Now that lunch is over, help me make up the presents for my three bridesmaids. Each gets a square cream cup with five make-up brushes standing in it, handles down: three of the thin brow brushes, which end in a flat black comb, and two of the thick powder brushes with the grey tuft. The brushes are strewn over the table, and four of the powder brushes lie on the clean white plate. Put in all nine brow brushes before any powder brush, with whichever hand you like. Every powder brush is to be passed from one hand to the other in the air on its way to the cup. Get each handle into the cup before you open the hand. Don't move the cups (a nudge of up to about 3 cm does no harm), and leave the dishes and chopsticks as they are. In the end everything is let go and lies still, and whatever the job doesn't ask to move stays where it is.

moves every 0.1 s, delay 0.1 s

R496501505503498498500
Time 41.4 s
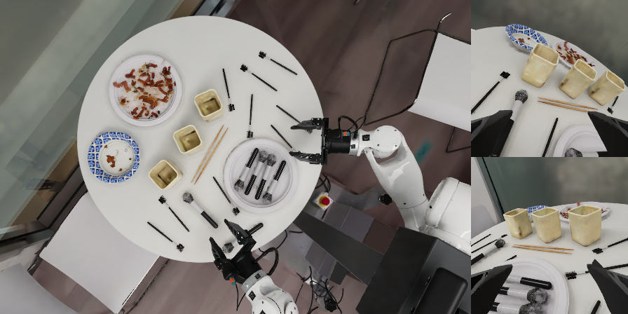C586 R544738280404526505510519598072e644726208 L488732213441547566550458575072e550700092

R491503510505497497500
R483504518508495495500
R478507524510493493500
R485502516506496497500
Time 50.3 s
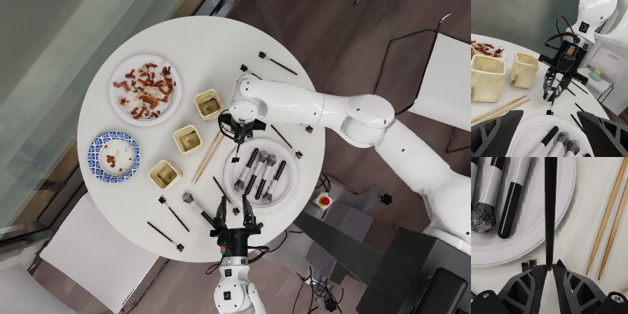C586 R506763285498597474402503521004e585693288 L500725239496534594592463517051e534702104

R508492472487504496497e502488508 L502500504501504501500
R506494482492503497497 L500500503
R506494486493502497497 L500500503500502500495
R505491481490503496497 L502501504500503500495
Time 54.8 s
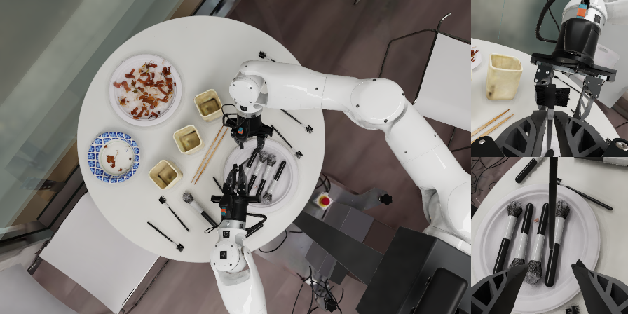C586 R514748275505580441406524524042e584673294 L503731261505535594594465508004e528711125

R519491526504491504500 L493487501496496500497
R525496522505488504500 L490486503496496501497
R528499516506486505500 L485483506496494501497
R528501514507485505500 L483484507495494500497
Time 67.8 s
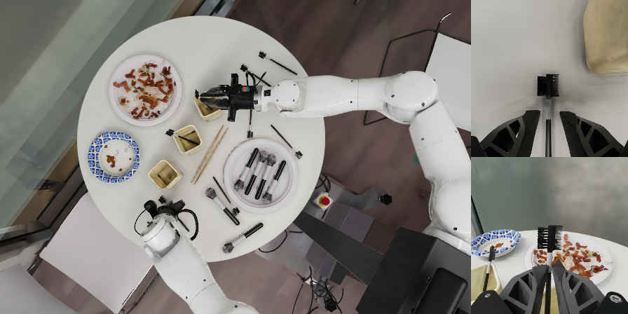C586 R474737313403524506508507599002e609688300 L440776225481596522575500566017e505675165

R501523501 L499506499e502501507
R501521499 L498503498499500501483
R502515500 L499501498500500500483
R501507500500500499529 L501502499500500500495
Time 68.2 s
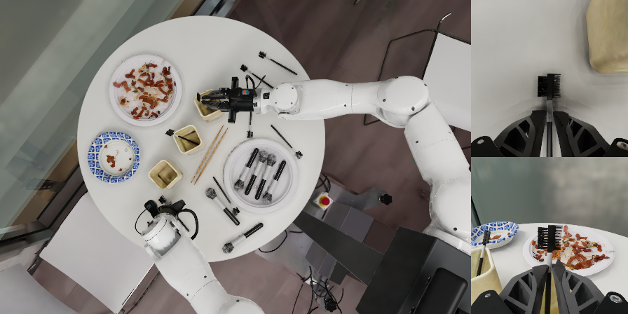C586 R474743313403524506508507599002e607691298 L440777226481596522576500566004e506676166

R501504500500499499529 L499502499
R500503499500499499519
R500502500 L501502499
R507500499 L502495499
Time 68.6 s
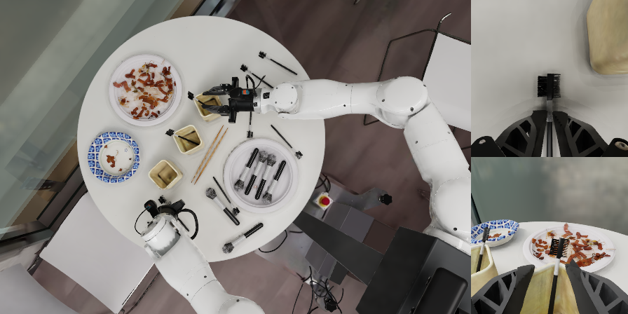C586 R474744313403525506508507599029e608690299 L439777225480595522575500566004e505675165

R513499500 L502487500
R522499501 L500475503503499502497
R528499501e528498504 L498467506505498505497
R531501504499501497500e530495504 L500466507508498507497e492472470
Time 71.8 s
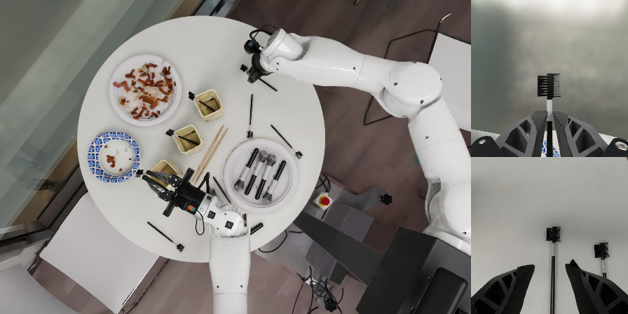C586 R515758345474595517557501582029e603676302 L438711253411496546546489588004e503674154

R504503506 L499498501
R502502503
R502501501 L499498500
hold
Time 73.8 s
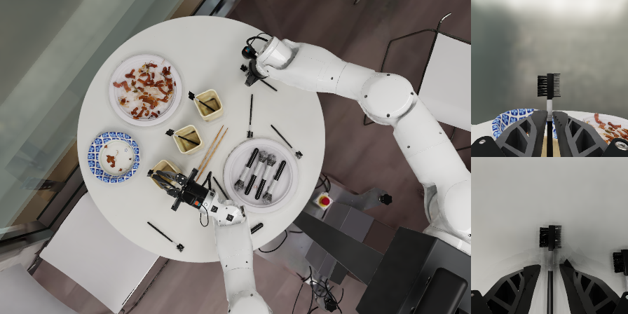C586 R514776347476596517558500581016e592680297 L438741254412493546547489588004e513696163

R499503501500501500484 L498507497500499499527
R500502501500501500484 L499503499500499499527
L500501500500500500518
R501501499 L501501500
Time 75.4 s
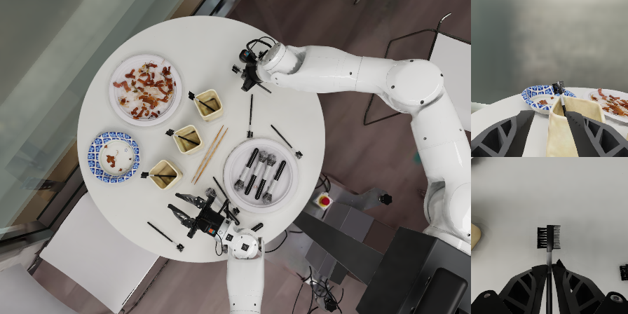C586 R505758339458588522553504585003e604671303 L452743232413511548548492588029e511692133

R485482479503496510498 L504503480495502494500
R485484477502496510498 L504503482495502494500
R484482476502497511498 L503504481495502493500
R487485477502497509498 L502504482495502494500
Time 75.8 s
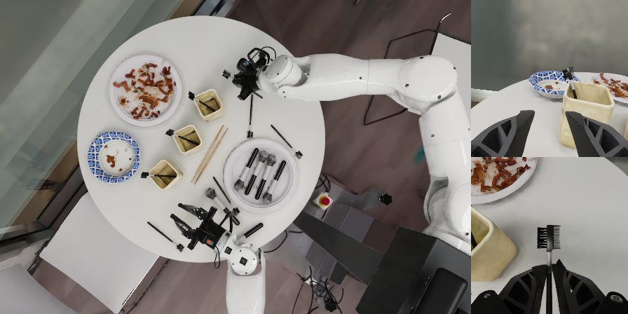C586 R497749331443578525547506588003e609670304 L453745223416523549549494587029e511687123

R486486476502496510498 L502503483495502494500
R484485476502496511498 L502505482495502493500
R487489477501497509498 L501504483496502494500
R486490476501497509498e503508500 L501504484495502494500
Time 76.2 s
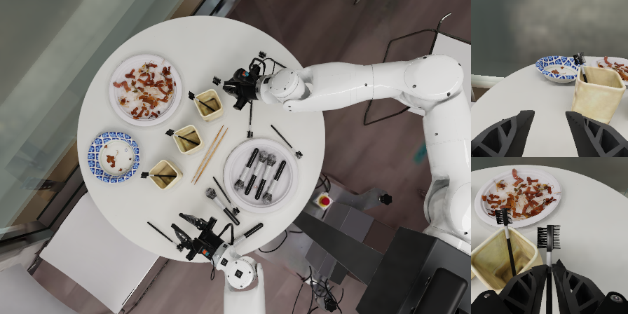C586 R489740323430567525540508591003e611670305 L453747216420534549551495586029e513682116

R485489475502496510498e502509499 L501504484494502493500
R487491476501496509498 L500503485495502494500
R486490476502497509498 L499503486496502495500e507494486
R484489474502496510498 L499504485495502494500
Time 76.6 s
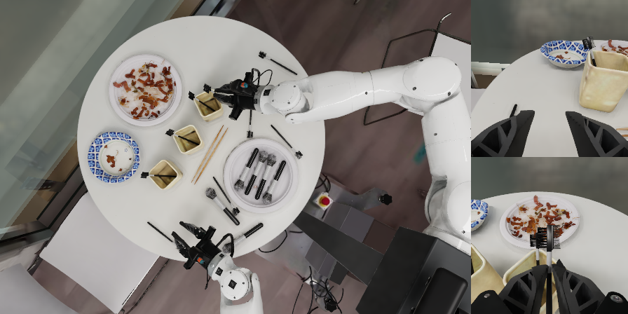C586 R482732315419553525534508594003e611673304 L453749209425545549553497585029e515677110

R485492474501496508498 L499504486495501494500
R486493477501497508498 L499503488496501494500
R483490474502496510498 L499503488495502493500
R486493476502496509498e493511497 L498502488495502494500
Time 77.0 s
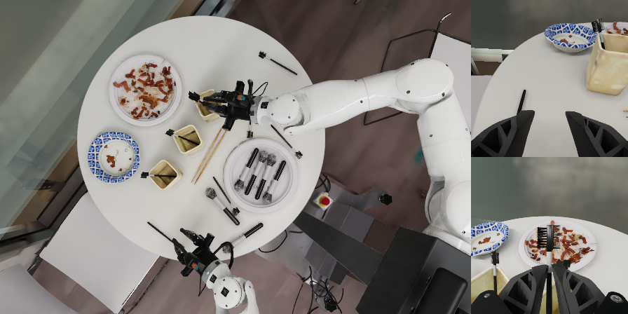C586 R474725306410538522527508596003e608675303 L453752203431556546555499584029e517675106

R486494477502496508498e492512496 L498501490496502495500
R484492475502496509498 L498503488495502494500
R485492477501496509498 L496503488495501494500
R485493479502496509498 L496502489495501494500
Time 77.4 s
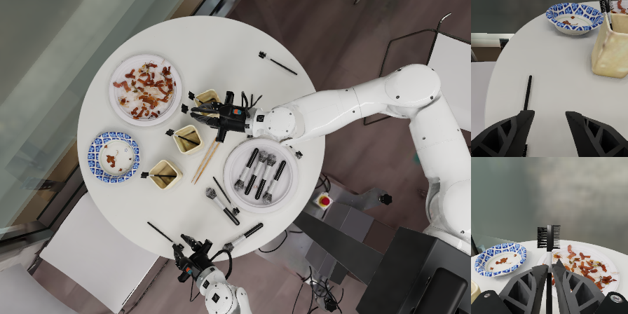C586 R467718296404522518520506598003e604679301 L453754199438565544557499582029e518672104

R484493479503496510498 L497503489495502493500
R488497482501497508498 L496501491496501495500
R492502486501497506498 L495502491496501496500
R492501487502497506498 L498503492496501495500
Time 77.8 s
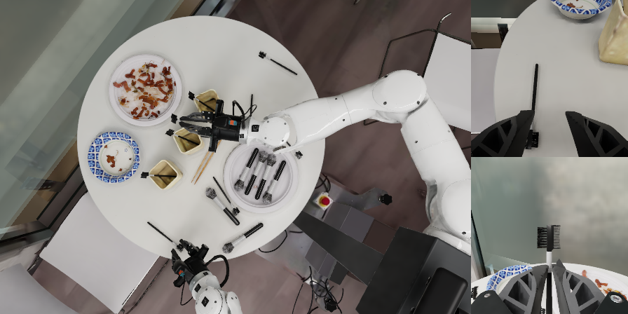C586 R461711290401506514514504599003e599682299 L453755195446573540560500580029e518670103

R493502488501497505498 L497502492497500496500
R497505492500498503498e496508496 L497503493498501498500
R499507496e499506497 L497505492
R500506497499499500498 L497506492499500499500
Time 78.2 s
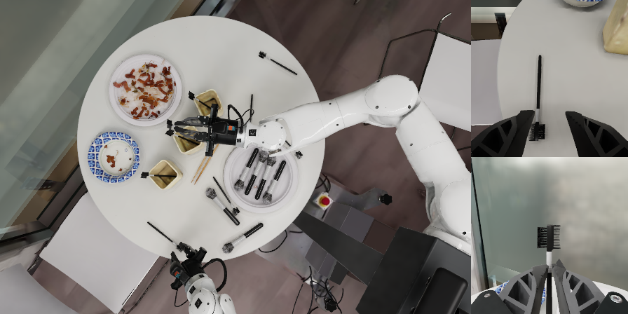C586 R458710286401499511511502599003e597685297 L452757192449577539560500580029e518670103

R499504497 L499507493
R500506497499499500498 L500507494499500498500
R500506496499499501498 L500506494
R500506497 L499505494
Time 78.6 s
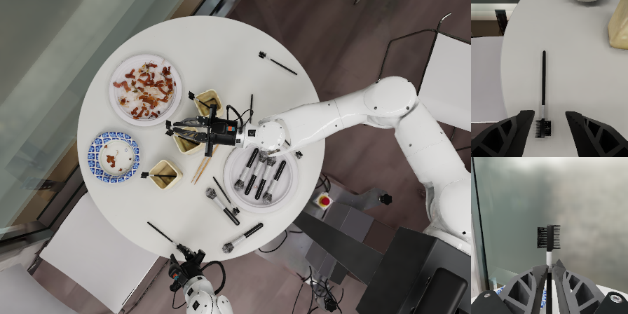C586 R458709286401496510510502599003e596686297 L451759190450578538560500580029e518670103

R500507497499499500498 L500505494499500499500
R500506497 L500504495
R501507498 L500502497
R501507498 L500502498
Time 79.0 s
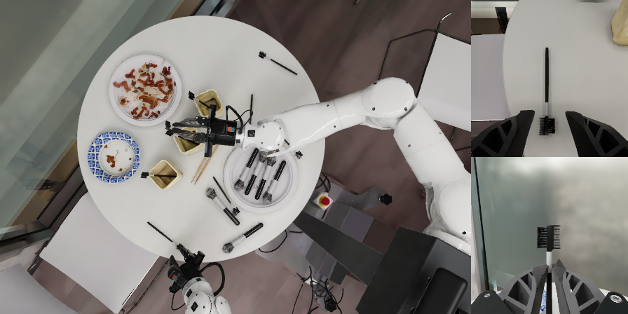C586 R457709286401495510510501600003e596686297 L451759189450578538560500580029e518670103

R501507498 L501502499
R501507498 L501502499
R501504498
R501502499
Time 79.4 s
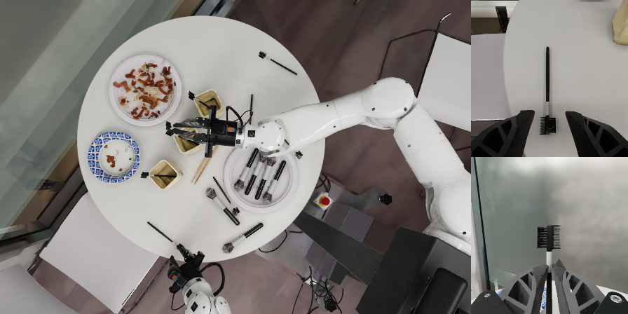C586 R458710285401496510509502600003e596686297 L451760189451578537560500580029e518670102

hold
hold
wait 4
R500510500 L498507501
R500520499 L496515503
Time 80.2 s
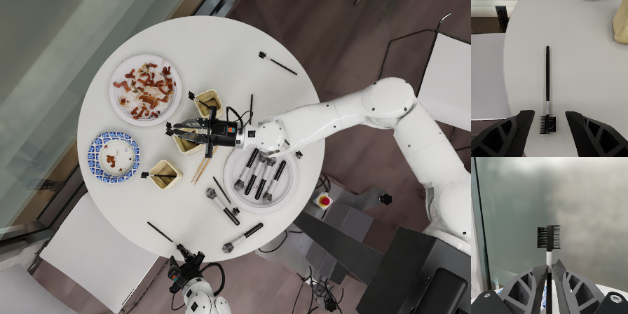C586 R458711285401495509509503600003e595687296 L451761189451578537560500580029e518671103

R500533499 L495521503
R500537500 L494522503
R500536501 L494521503
R500536501 L495517503499500500493
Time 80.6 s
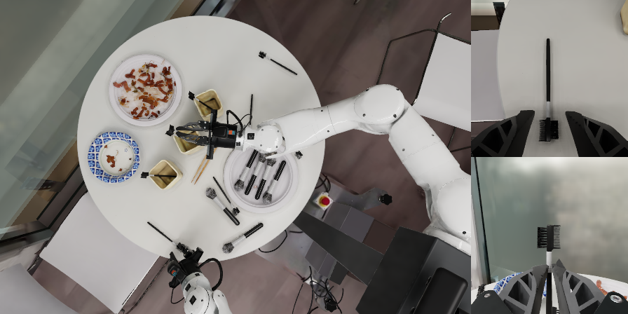C586 R458724285401496509509503600003e593692292 L448769190451579538560500580029e515674107

R500537501e496523485 L496515503499500500493
R501535501e498522486 L496512503
R501529503 L497511502500500500494
R500525503 L496510502500500500494
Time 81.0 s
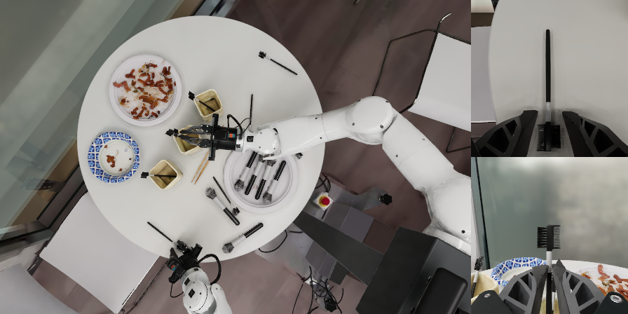C586 R458737284400496509509503600003e591699287 L447775191451579537561501580020e514676111

R500519502 L497508502500500500495
R501513502 L498505501
R500506501500501499528 L499502501501500500483
R500503501500501499528 L499501501501500500484
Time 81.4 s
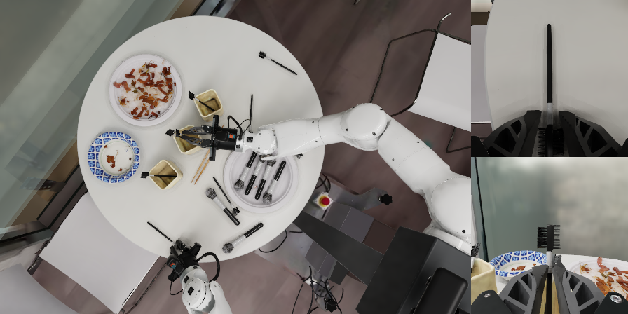C586 R458743285401496510510502600010e590702285 L446777192451579537561500579004e513678113

R499501500500500500519 L500500500
R500500499
R506499499
R512498499
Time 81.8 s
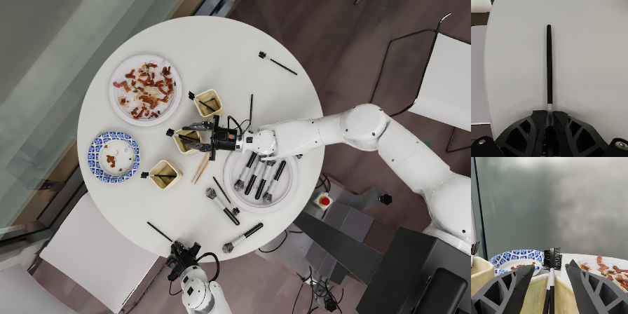C586 R458742285401496510510502599029e591702286 L446777192451579537561500580004e513677112

R522499497 L504494499
R529499495 L508488498
R534500494502498499500 L508481501498503501497
R535499493503496498500e534497514 L507476505497505502497
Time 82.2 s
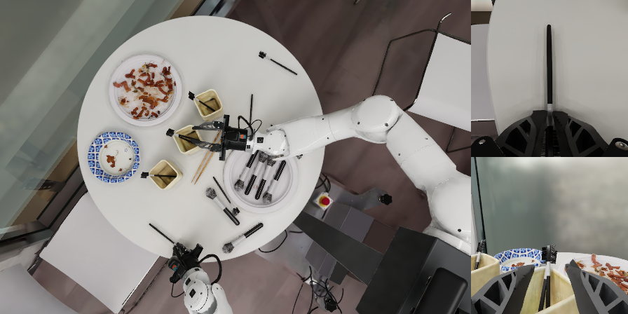C586 R469741284400496509509501600029e599700291 L449774191452580536562502579004e514676110

R522501495502497499500e524500507 L503482505499504502497
R522500496504496499500 L503483506497506503497
R530499495507493498500 L504479508494510505497
R523502499505496498500 L502483509496507504497
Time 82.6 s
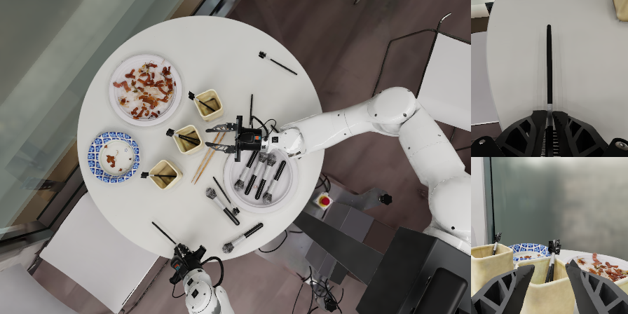C586 R481741283400499502502493600029e609697295 L451767193452580536569509571004e515673108

R521502496506494498496 L501484509495508504497
R529502493509491496500 L502481510491513505497e499497501
R535504499512490495495 L502475516491515507497e498496503
R533503494512488496500e529486507 L501475518492515507497
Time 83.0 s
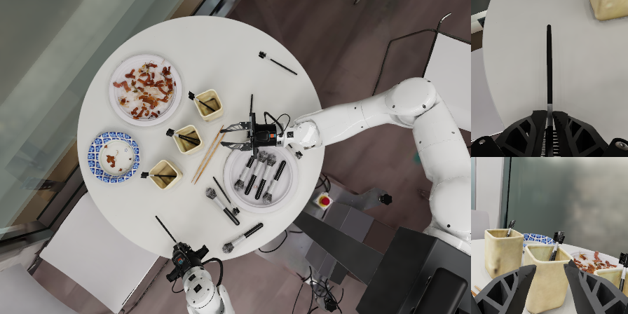C586 R492742282400504491490481598025e619692299 L452760196452581534579522558004e514670109

R532504496513489496495e528487505 L501477519491516506497
R532504497512490496500 L500477518490515507497
R530503497512489496495 L500477518490515507497
R529505497513489495500 L500478518491515506497
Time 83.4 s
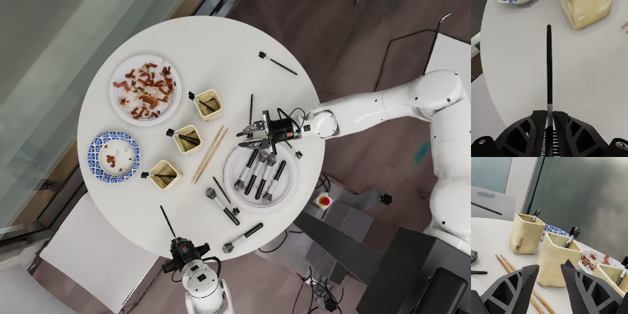C586 R506744280404513476473464589019e630685302 L453752202453582533587537534004e511667113

R528505497513489495500 L498478518491515507497
R528504497512489496500 L498479518490515507497
R527504498512489496500 L497479518490515506497
R526505497512489496500 L496479517490515507497
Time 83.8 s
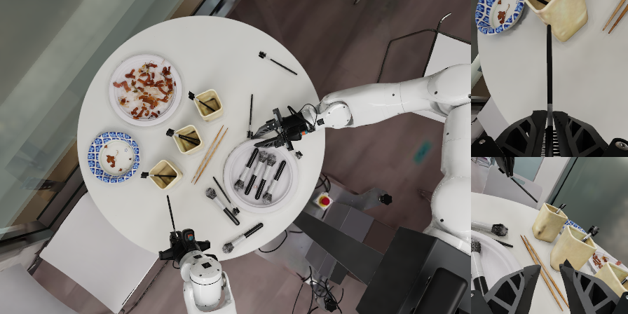C586 R518746279410524464456451575017e637679302 L453744210453583531588547507004e508661119

R524505497513489496500 L495479517490515507497
R524505498513489496500 L496480518490515507497
R523504499512489496500 L494479518490515507497
R522504498512489495500 L495480518490515507497e497470525
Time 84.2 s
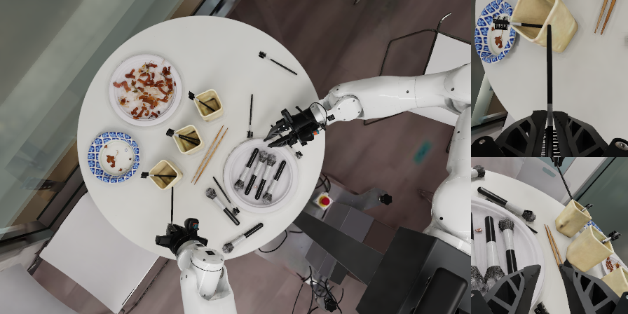C586 R528748278419537455442442557017e643674302 L452737217453583529582554480004e506653127

R520504498513489496500 L493479517490514508497e499470525
R519503499513489497500 L493479516490514508497
R518504499512489496500 L494480517490515507497
R517503499512489496500 L494481518490515507497
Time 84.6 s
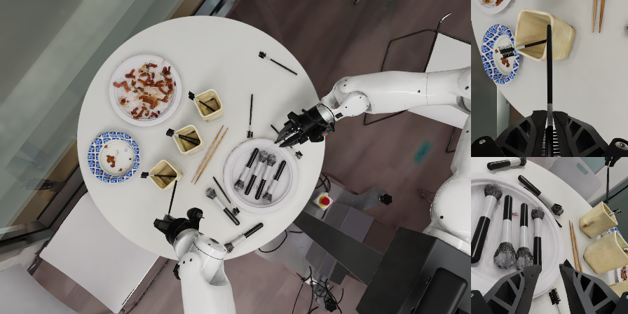C586 R537751277430551451430437534017e647670301 L450730224451583528569556454004e505643137

R516503499513489496500 L493480518490515507497
R515503499513489496500 L493480518490515507497
R513503499512489497500 L492480518490514507497
R513503500512489497500 L492481518490514507497
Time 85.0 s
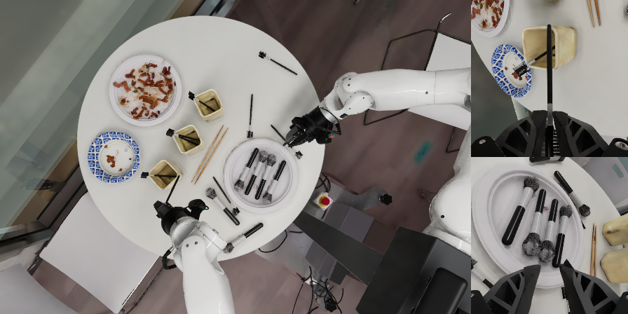C586 R544753277441564451423437510017e649668300 L449723232450582526551553432004e507636147

R513503500513489496500 L492481518490515507497
R511502500513489496500 L492481518490515507497
R510502500513489496500 L491481518490514507497
R510503500513489496500 L491481518490514507497
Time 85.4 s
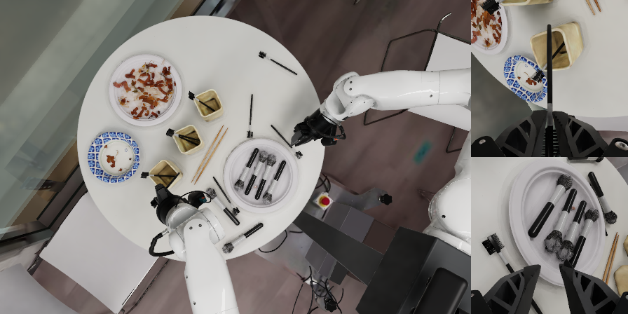C586 R550755276454577456419443485017e650667300 L446716239448582525529544415004e509631156

R508503499512489497500 L491481518490514507497
R507503500512489497500 L491481518491514507497
R506503500513489496500 L490481518491515508497
R505502499512489496500 L490482517491514507497
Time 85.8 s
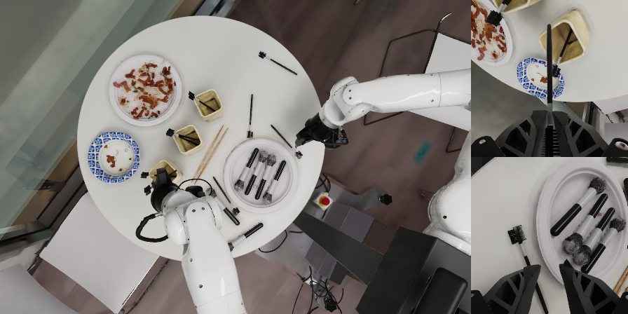C586 R554757277466587464420453463017e649667300 L443710247446580525505533406004e512629164

R502500498507493498500 L493488511494508504497
R501501500506494499500 L493489509495507504497
R502502501508493498500 L494491508494509504497
R501501500507494498500 L495491509495508504497
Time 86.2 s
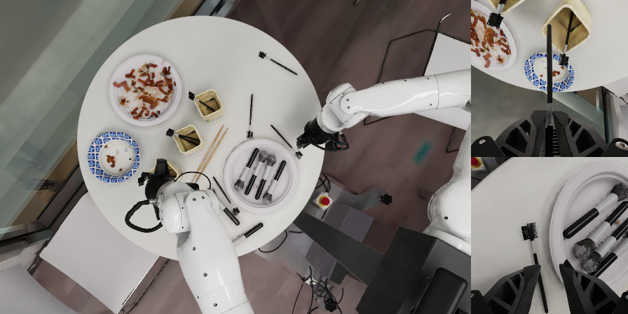C586 R556758277472592471423461449017e647668301 L441706251445580525490523403004e514628169

R499500500504496499500 L496493506497505503497
R500500500504496499500 L496495506497505503497
R500501501505496499500 L496495505496505503497
R500501500504496499500 L497495505496505502497
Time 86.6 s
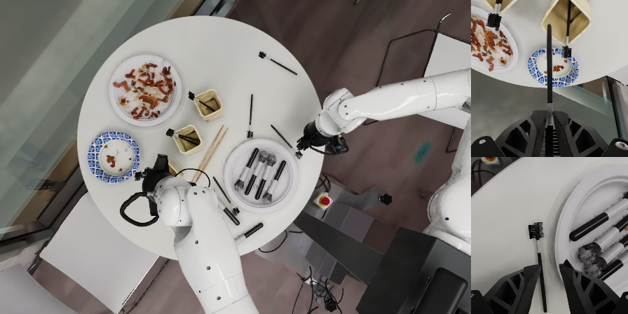C586 R556759277476594476426466442017e646668302 L440704253444579525481517403004e515628172

R500501500504496499500 L497495505497505502497
R500500500503498499500e499506500 L497496503498503502497
R500500500503497499500e498507500 L498497503497504502497
R500502500505496499500 L497496504496506502497
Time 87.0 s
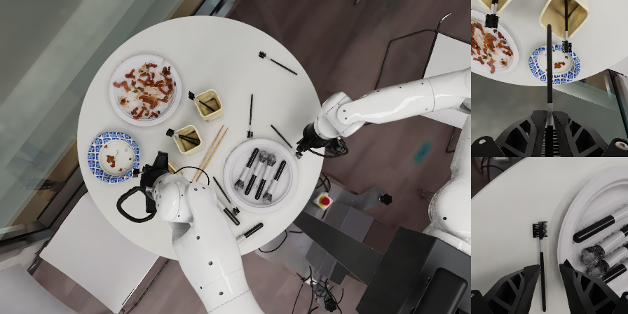C586 R557759277478595479428470438017e644670302 L439703255443579525475512404004e515628174

R499501500503497499500 L498497503498503502497
L498498501
hold
hold
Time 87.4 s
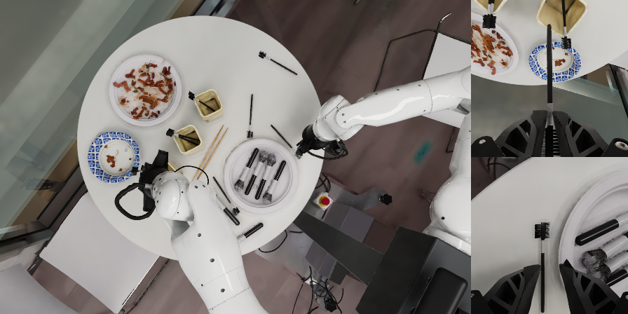C586 R557759276480596481429472435017e643671302 L438702255443578525472510404004e516628175

hold
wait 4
R499508500 L500509501
R498515499 L500519501
R499521498 L501531500
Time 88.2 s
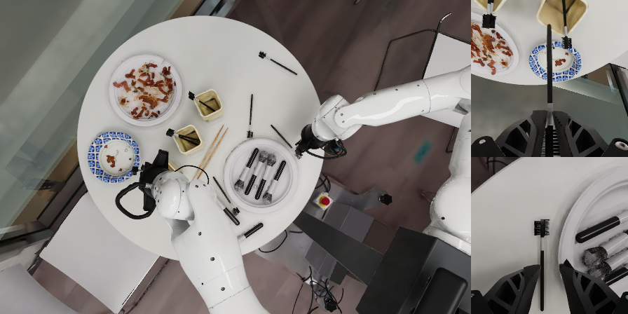C586 R555762277479596481430472435017e642672302 L438705256442578525472510405004e515630175

R499524497 L502536499
R500523498 L502536499
R501519498 L502536500
R501516498 L501537500
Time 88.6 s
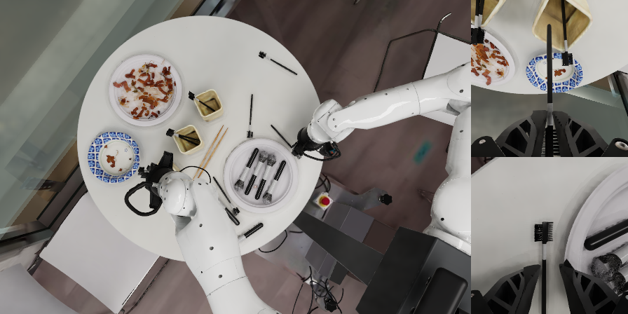C586 R554770276479596481430472435017e639675303 L438719256443578525472510405004e513636177

R501515498 L500536499
R501513498 L500536499
R501510499 L500536500
R501508499 L501532499
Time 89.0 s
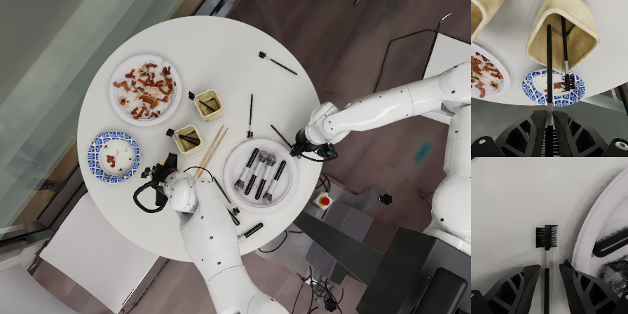C586 R554774276479596481430472435017e638677303 L438734256443578525472510405004e512644180

R501507499500501500495 L500527499
R501507499500501500495 L499525500
R501505499500500499485 L500519500
R501502499500500499487 L500512499e497510498
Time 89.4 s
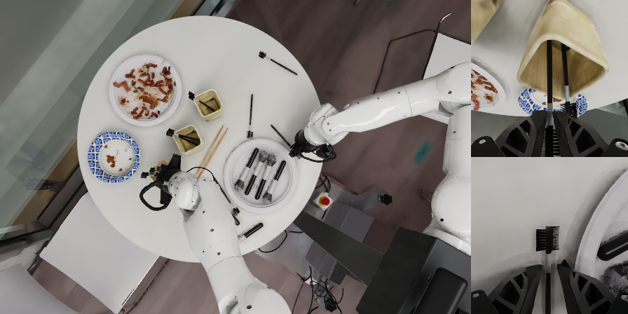C586 R554776276479596482429472435003e637678303 L439744255443578525472509405004e511650182

R502501499 L498504500501500500527e497506497
L500502500501500499527
L500500501501500500518
L500500500
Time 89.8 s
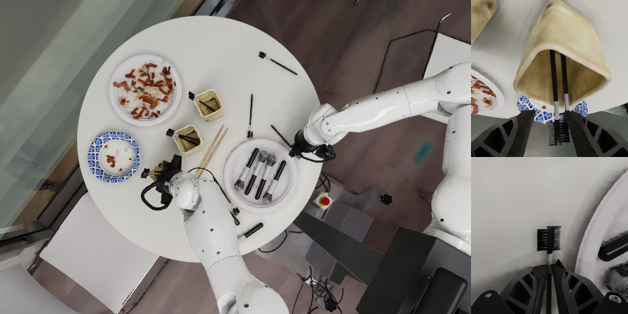C586 R554776275479596482429472435001e637678303 L438745256443578525471510405029e511652181

R500494499 L504499498
R498487500 L507498497
R489478501498502501499 L510497498
R482472502496505502499 L512498498
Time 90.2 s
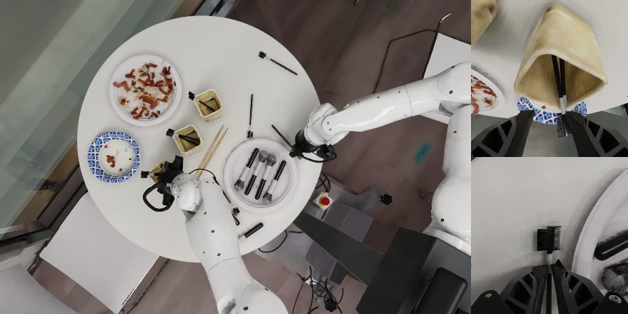C586 R553772275480596480428472437001e637677303 L440745255443578525471510405029e511650180

R477471503493508502499 L516498497
R475473503491510502499 L518498495
R473475505489512502499 L519498495499501499500
R472476504488513502499 L519498496499502498500
